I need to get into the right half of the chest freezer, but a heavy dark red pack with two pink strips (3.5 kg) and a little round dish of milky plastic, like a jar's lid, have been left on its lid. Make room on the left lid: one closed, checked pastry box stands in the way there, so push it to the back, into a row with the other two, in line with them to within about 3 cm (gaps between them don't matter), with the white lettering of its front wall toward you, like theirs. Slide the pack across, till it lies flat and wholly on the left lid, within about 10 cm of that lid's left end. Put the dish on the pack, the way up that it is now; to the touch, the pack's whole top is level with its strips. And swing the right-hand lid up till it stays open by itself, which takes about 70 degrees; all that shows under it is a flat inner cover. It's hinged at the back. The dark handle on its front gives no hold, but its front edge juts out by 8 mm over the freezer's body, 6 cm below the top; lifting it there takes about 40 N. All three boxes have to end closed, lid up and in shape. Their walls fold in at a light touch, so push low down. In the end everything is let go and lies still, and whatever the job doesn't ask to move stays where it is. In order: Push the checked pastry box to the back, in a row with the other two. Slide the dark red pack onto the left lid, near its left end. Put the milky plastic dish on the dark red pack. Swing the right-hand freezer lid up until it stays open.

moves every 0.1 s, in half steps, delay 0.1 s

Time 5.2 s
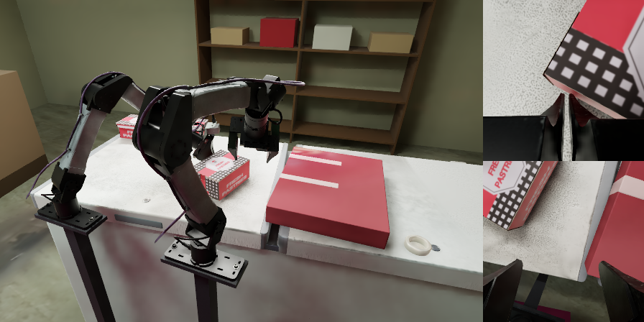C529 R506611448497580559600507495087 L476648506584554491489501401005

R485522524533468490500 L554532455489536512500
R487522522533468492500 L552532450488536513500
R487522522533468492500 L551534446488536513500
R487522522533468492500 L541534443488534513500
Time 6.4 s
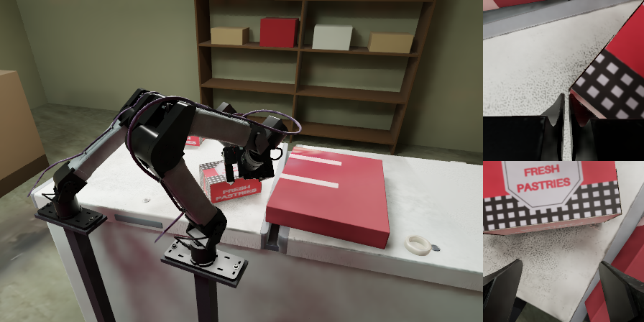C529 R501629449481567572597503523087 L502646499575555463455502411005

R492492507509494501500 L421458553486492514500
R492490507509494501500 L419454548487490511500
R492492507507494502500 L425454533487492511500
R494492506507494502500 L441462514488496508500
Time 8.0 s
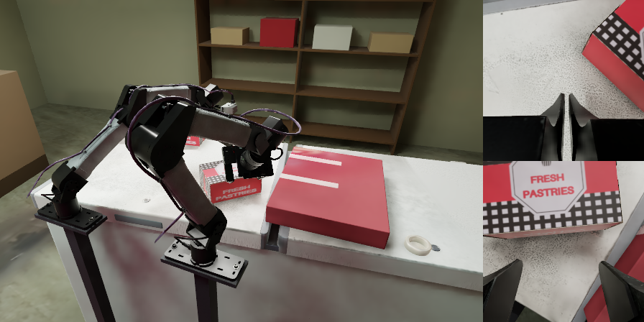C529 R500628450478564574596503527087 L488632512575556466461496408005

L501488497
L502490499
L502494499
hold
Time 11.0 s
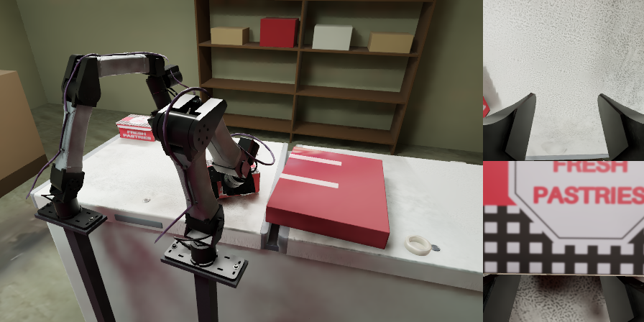C529 R487651461477567571596504527087 L426617506526596491472499404073

R488484610509534497500 L382498485514490552511
R490484614510538499500 L408500486508490540505
R492486615510540499500 L435500491504490528500
R495490612510542499500 L451498494502492523500
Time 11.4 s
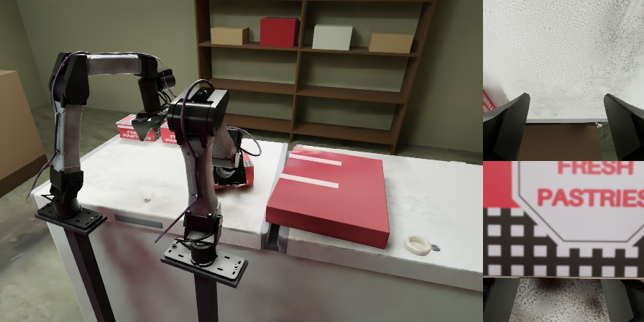C529 R481651475484568572598503519087 L413616503507600499474501403086

R497490611508542499500 L462498494500492517500
R500492613508540499500 L466498493499494515500
R504492613508538499500 L467498491499494515500
R504498607506538498500 L467498491499494515500
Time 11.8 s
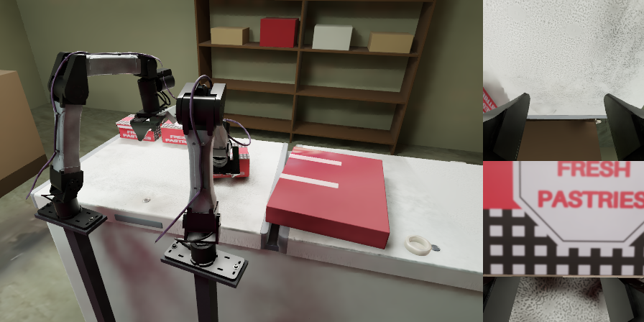C529 R478650493495567574600502506087 L411616504505600500475501403086

R506504600502536499500 L471498491498494513500
R506512595500534500500 L481498494499496509500
R511516591497530499500 L489498498
R514520588496530499500 L495500498
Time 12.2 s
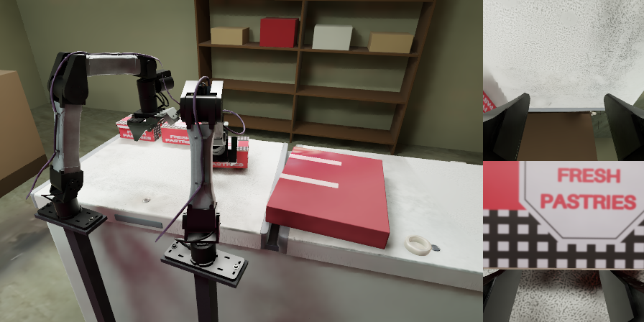C529 R477648511504565576600501493087 L408616503499600499477499403086

R516522586494526500500
R516522586494526500500
R518526585493522498500
R519530582493520498500
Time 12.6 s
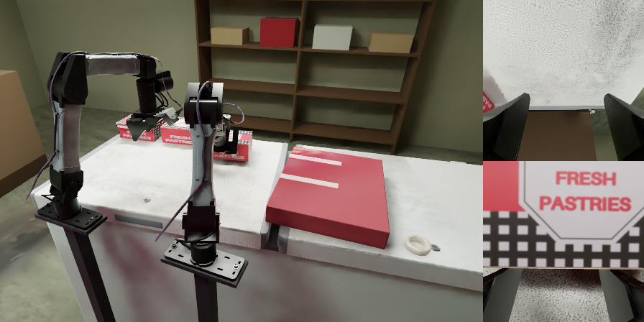C529 R479647529511564576599501484087 L407616502498600499477499403086

R521532575493516498500
R521534571493514498500
R523532558493512498500
R523532547494510500500
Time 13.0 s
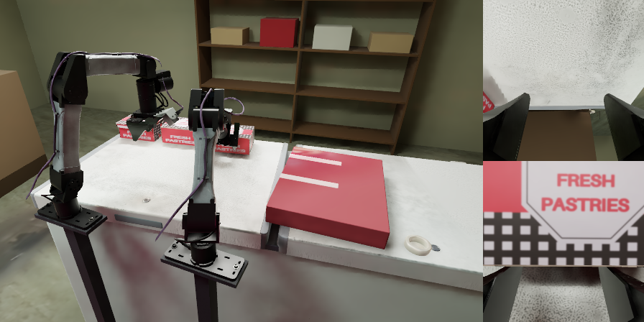C529 R480646544514564576598501481087 L407616502498600499477499403086

R521534529494508500500
R521534518496510499500
R519536506496508499500
R518536502496508499500
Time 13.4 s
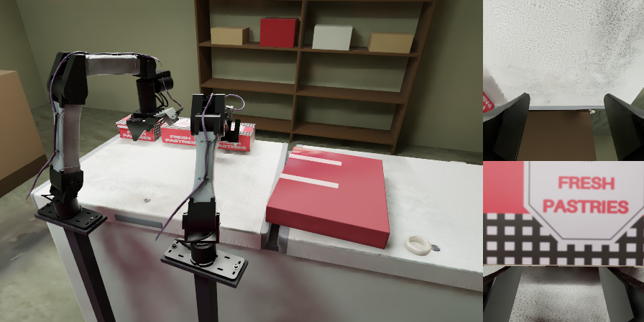C529 R481646550515564575598501480087 L407616502498600499477499403086

R517534500496508499500
R515532501497508499500
R515532499498508501500
R517532500498508501500
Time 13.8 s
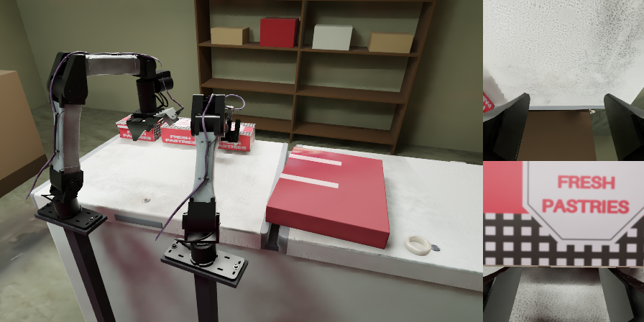C529 R481646550515565575598501480087 L407616502498600499477499403086

R515530501498508501500
R511520502500506500500
R506504504
R500490506
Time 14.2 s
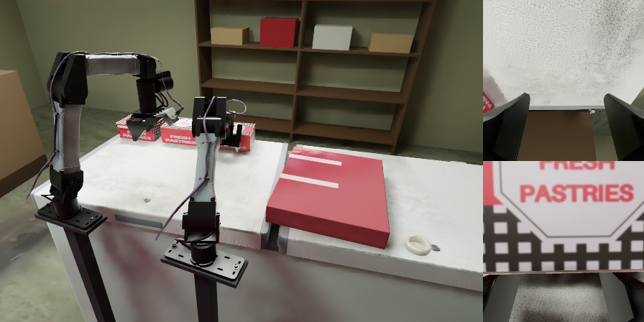C529 R483651549517567572597500477087 L407616502498600499477499403086

R498488507
R498488505
R498490505
R497492503
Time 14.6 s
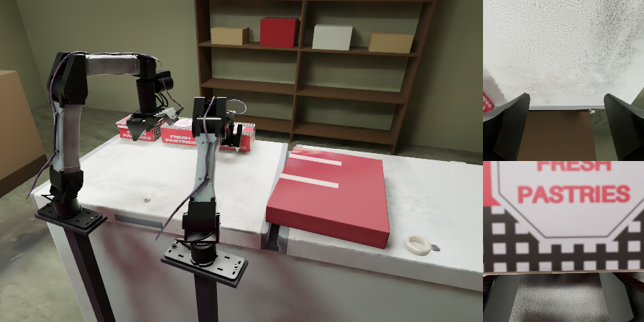C529 R483651550518566573597500476087 L407616502498600499477499403086

R498494501
R498494501
R497496499
R497496499
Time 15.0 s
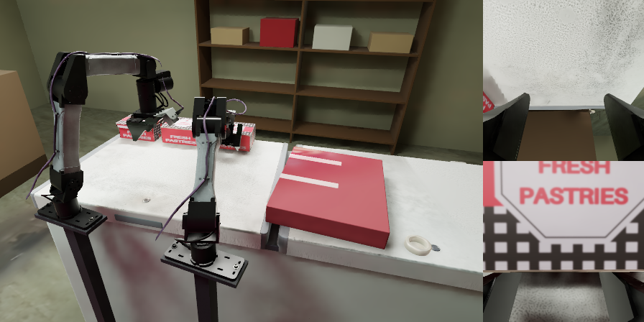C529 R483651550518565574597501476087 L407616502498600499477499403086

R497496499
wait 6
R499494492
R498492488502500499500
R496482470
R497466455
R504444433499500498500
R507420425500500500500
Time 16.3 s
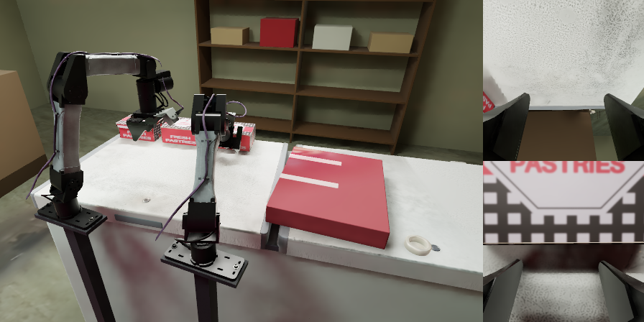C529 R483651544518567572597500476087 L407616502498600499477499403086

R530394428504502499500
R549378434504506501500
R590392442503518501500
R624420443495528504500
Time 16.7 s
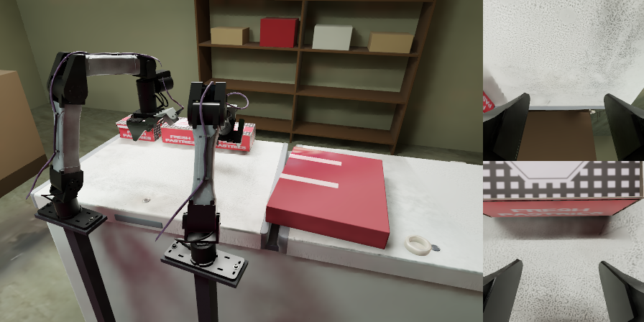C529 R487636534520565574596501473087 L407616502498600499477499403086

R659462445490542508500
R679488449487552511500
R691484451491558512500
R698486455495562510500
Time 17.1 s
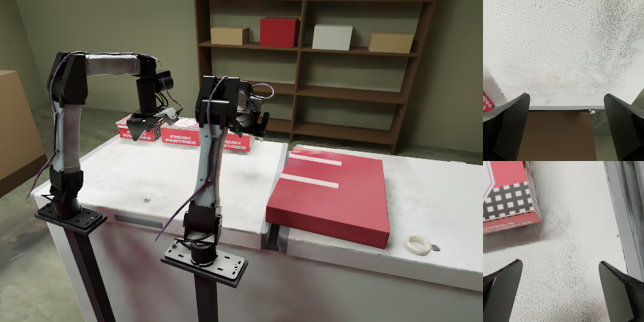C529 R514626528534565568588504453087 L407616502498600499477499403086

R695512439491562512500
R688536427486562515500
R679546406485562516500
R676538397488562515500
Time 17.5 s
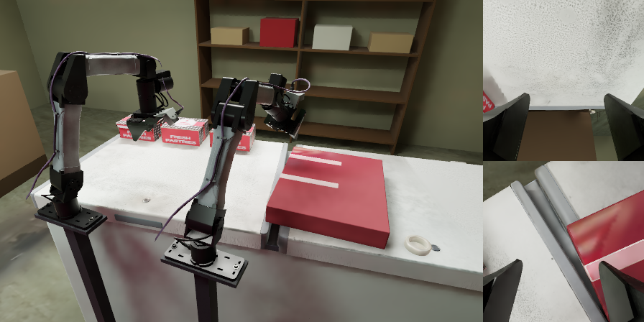C529 R548621520553564556567509426087 L407616502498600499477499403086

R669530385490562514500
R664526378492562513500
R656528366494562513500
R646534355493560515500
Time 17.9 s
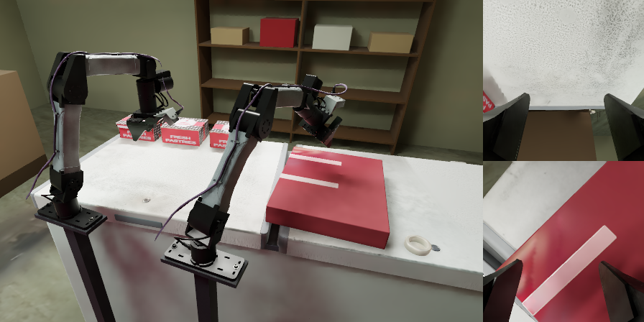C529 R578619503567565537539512409087 L407616502498600499477499403086

R635538343493560515500
R629536337495560515500
R616540336494556513500
R607542341495552510500
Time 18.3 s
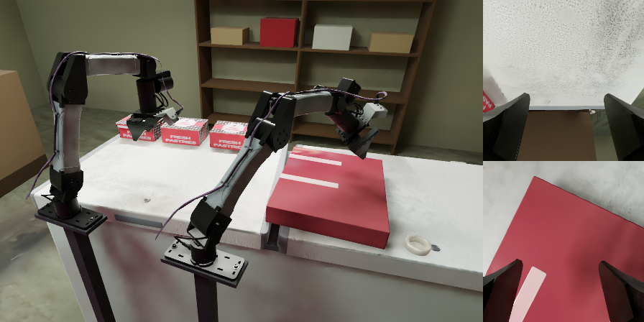C529 R604618479574566516508515401087 L407616502498600499477499403086

R595556366494542508500
R586566391494532506500
R567578427493520505500
R551584452491510505500
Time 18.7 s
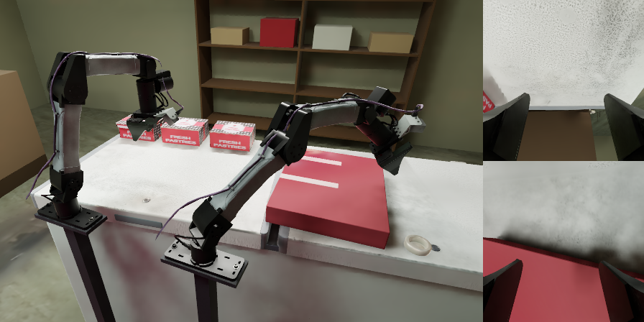C529 R622620457576564499485517403087 L407616502498600499477499403086

R533574473491504505500
R528556490494502502500
R520536495
R515522499
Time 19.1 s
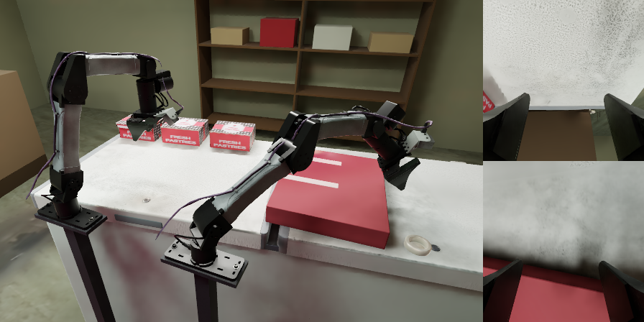C529 R626629453574567495481514403087 L407616502498600499477499403086

R510518499
R509520497
R509522497
R507524495494498502500
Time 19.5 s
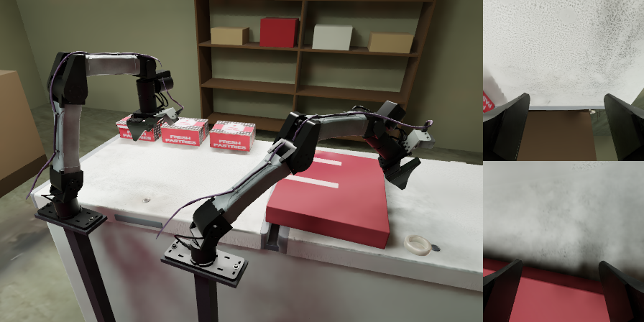C529 R627629453575566496481515403087 L407616502498600499477499403086

R505524496494498502500
R502518495494498502500
R502512495
R501506496
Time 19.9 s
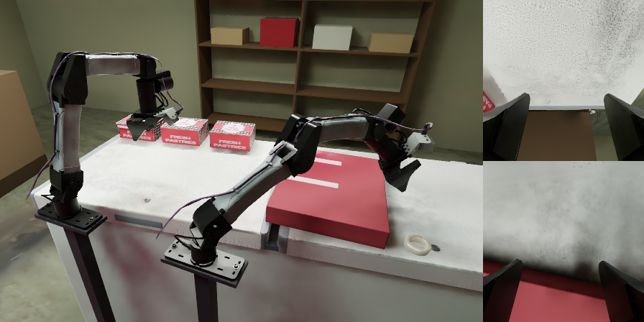C529 R627631453575566495482513403087 L407616502498600499477499403086

R501502497
hold
R497504499
R497504499
